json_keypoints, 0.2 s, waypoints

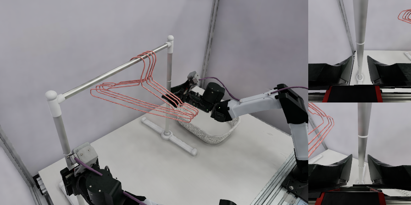R 556 -20 296, 89 38 24, 39 -92 4, 49. L 458 464 298, 100 8 5, 8 -99 -6, 49. Camera 15 521 829, 60 -52 -61, -65 -76 0
{"right": {"points": [449.3, -66.5, 267.4, 543.1, 11.3, 294.5, 569.6, -52.1, 297.4]}, "left": {"points": [338.4, 453.8, 292.0, 460.8, 429.3, 296.1, 455.0, 497.8, 299.9]}}

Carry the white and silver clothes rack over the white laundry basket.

{"right": {"points": [455.0, -67.3, 263.3, 552.9, 4.2, 284.7, 574.1, -46.8, 287.2]}, "left": {"points": [347.4, 452.5, 305.9, 469.2, 437.1, 314.3, 463.6, 491.3, 317.7]}}
